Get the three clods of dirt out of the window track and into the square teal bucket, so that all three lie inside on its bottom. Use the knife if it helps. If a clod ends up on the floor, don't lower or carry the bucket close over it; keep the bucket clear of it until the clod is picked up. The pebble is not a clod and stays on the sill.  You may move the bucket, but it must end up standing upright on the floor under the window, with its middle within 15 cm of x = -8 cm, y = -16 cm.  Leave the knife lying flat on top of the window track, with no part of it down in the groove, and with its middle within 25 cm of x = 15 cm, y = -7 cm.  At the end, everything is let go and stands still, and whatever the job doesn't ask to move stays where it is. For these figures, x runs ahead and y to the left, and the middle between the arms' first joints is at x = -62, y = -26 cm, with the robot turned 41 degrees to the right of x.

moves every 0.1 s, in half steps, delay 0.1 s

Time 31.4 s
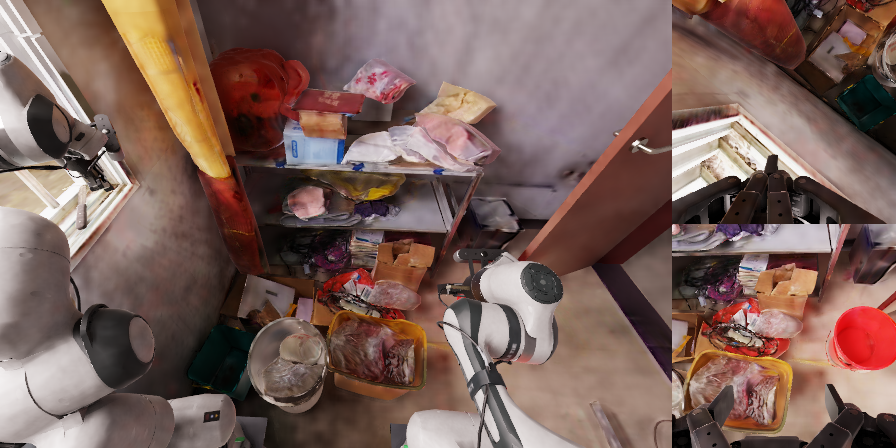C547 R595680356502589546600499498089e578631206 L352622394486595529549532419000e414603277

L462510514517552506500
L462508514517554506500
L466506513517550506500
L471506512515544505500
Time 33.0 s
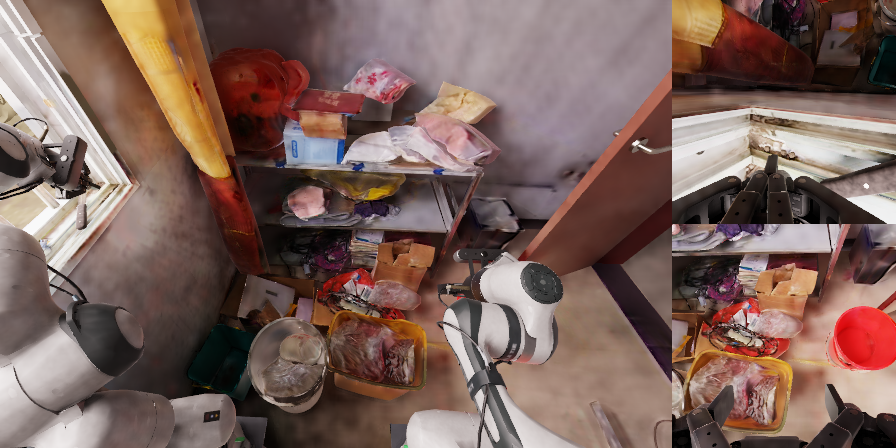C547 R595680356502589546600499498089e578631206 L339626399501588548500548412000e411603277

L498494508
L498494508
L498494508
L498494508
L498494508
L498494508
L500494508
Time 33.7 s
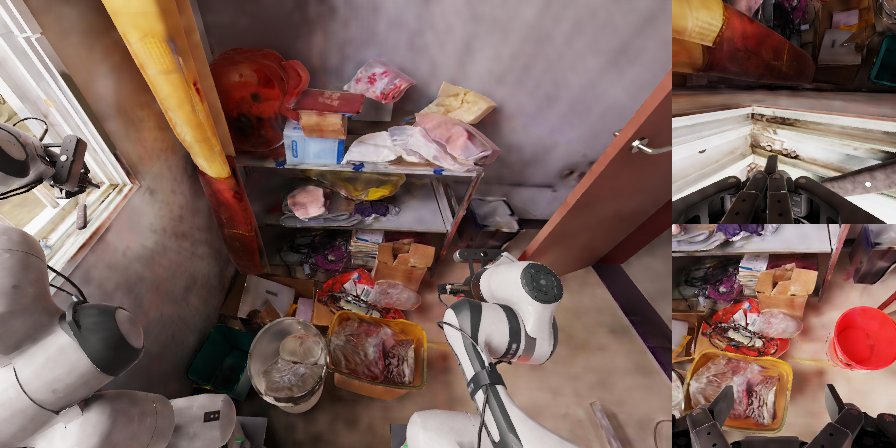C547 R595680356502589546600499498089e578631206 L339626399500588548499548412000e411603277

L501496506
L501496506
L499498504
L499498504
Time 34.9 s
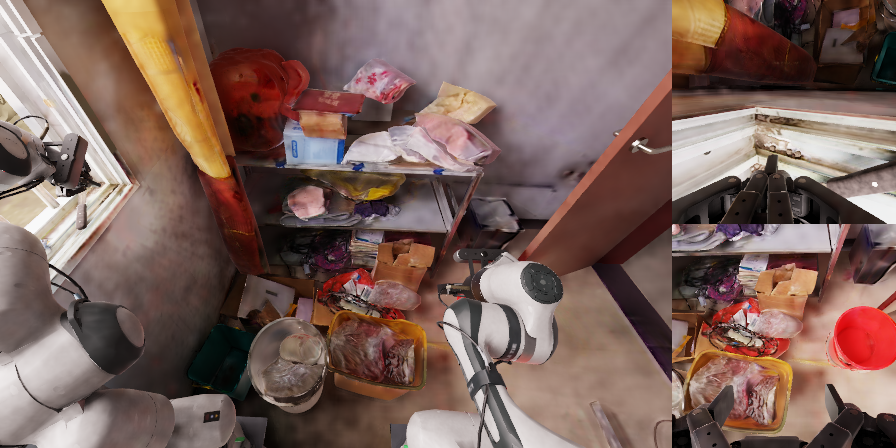C547 R595680356502589546600499498089e578631206 L339625401500587549498549413000e411603277

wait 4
L502514498
L504526499
L506540499
L506550499
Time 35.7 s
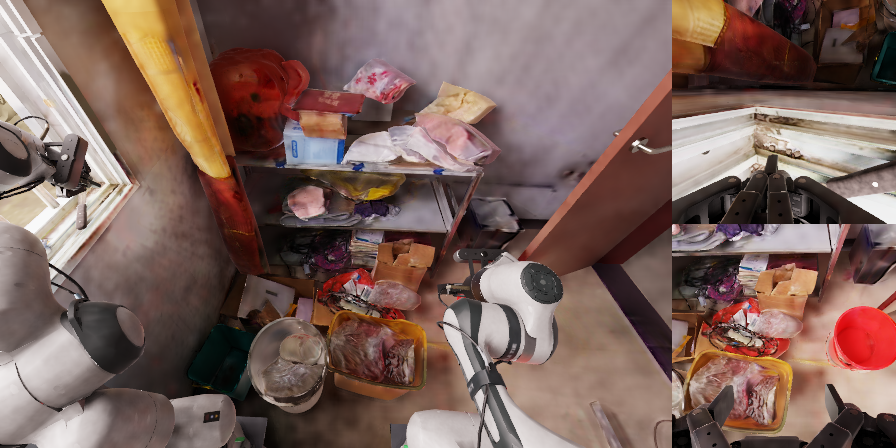C547 R595680356502589546600499498089e578631206 L339627401501587549499549413000e411603278

L508552500
L511550498
L513536495
L513524497
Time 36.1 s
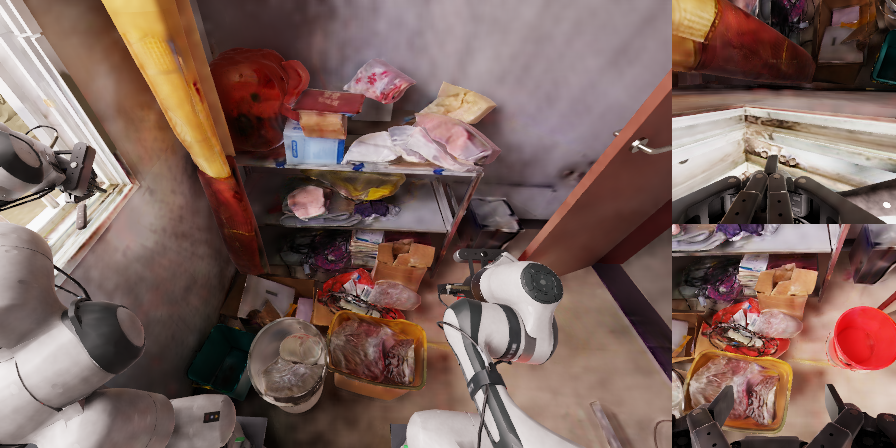C547 R595680356502589546600499498089e578631206 L339634403501588548499548412000e411603278

L511516498
L507512495
L503512495
L504514493
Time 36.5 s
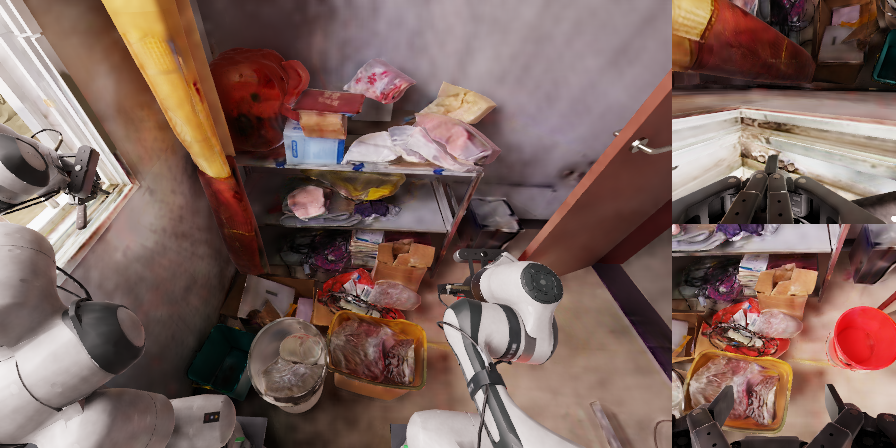C547 R595680356502589546600499498089e578631206 L339635403501588548499548412000e411603278

L502516492
L502518492
L502520492
L504520493
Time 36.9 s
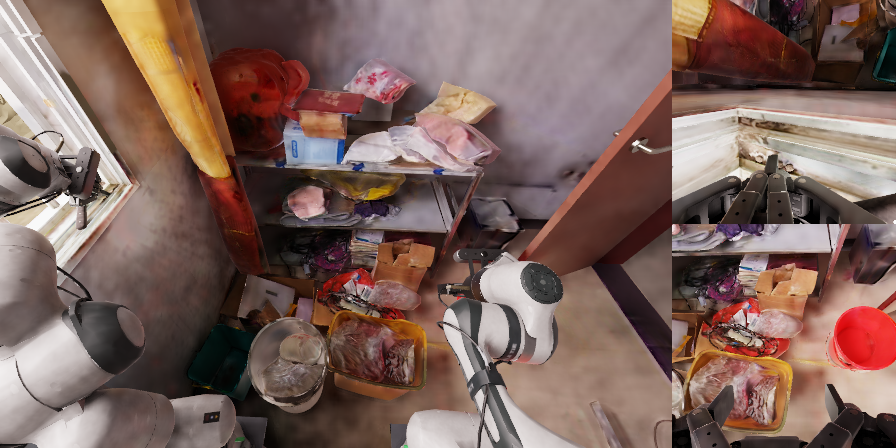C547 R595680356502589546600499498089e578631206 L338637403500588548499548412000e411603278

L506520493
L506518491
L506518491
L506518491
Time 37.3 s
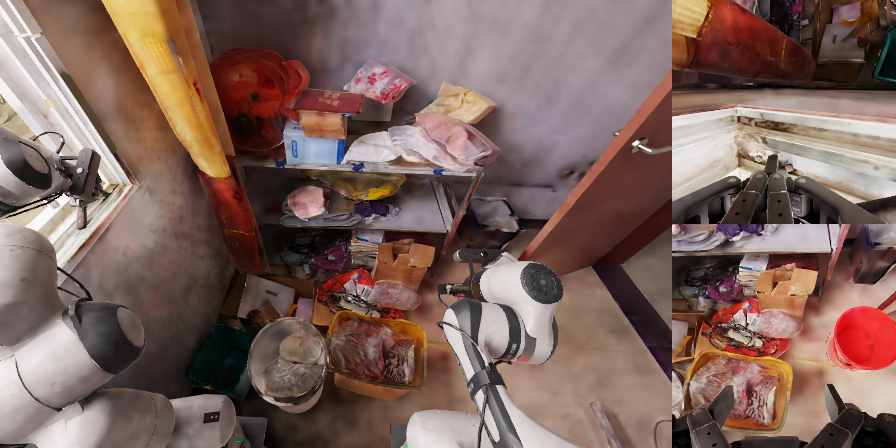C547 R595680356502589546600499498089e578631206 L338637403500587549499549413000e411603277

L506518489
L506518489
L506518489
L506518489
L506518489
L506518489
L506518491
L506518491
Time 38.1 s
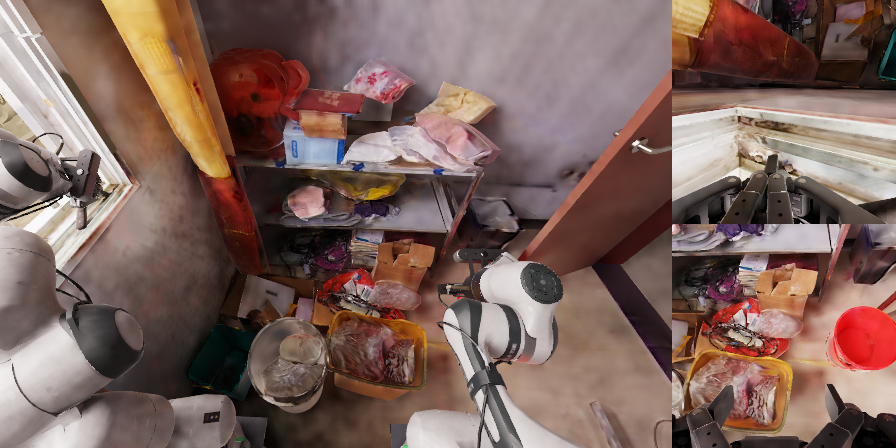C547 R595680356502589546600499498089e578631206 L338637403500586551499551414000e411603276

L506518491495502497500
L506518491495502497500
L506518493495502497500
L506518493495502497500
L506518493495502497500
L506518493495500497500
L505518495495500497500
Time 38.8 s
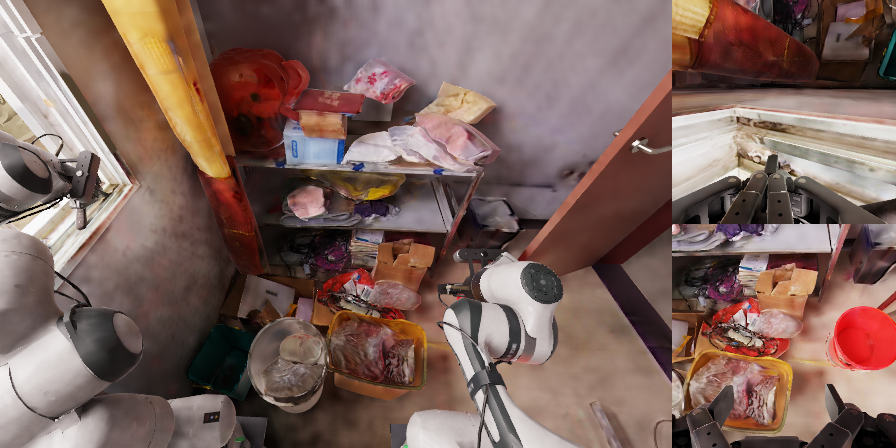C547 R595680356502589546600499498089e578631206 L338637403500586551498551414000e411603275

L505516495495500497500
L505516497495500497500
L505516497495500497500
L505516497495500497500
L505516497495500497500
L505516497495500497500
L505516497495500497500
L505516497495500497500
L505516497495500497500
L502516492488500497500
L501514488482500498500
L498514483476500497500
L494512480470500497500
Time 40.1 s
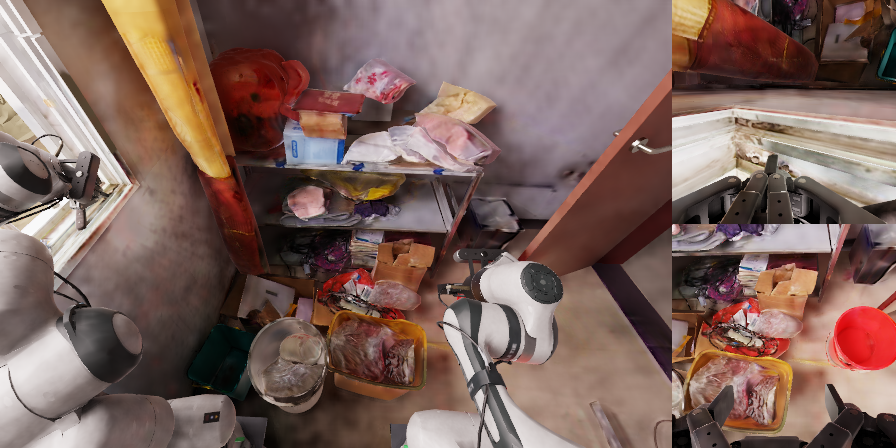C547 R595680356502589546600499498089e578631206 L339637402501587549498549413000e411603276

L488510481465498500500
L484510480461498502500
L482510478452496502500
L481508475445494500500
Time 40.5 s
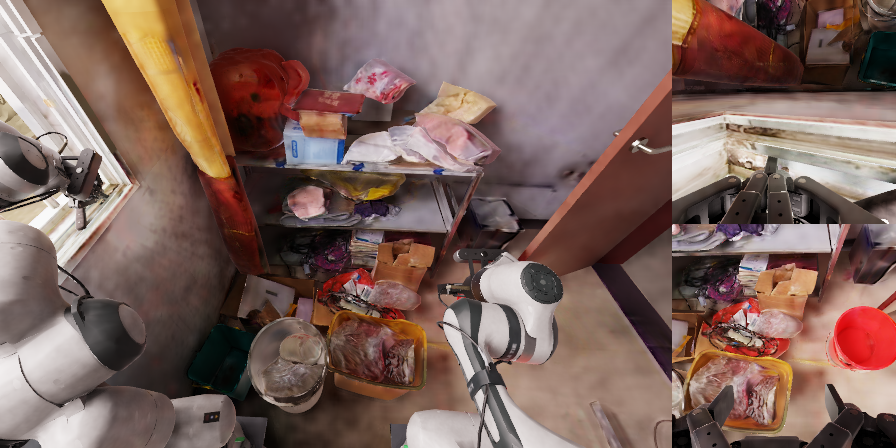C547 R595680356502589546600499498089e578631206 L340637400502592539495539408000e410604282

L480502477444492502500
L480496481448490503500
L481484492460490504500
L484472497472490504500
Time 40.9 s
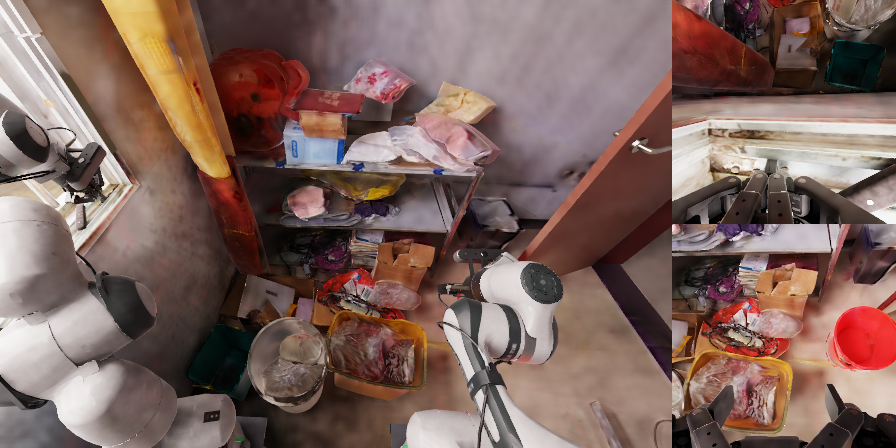C547 R595680356502589546600499498089e578631206 L340638397504598520494520402000e407607293

L486462491478490505514
L489454485482490506512
L492448480484490507524
L495448476484492507515
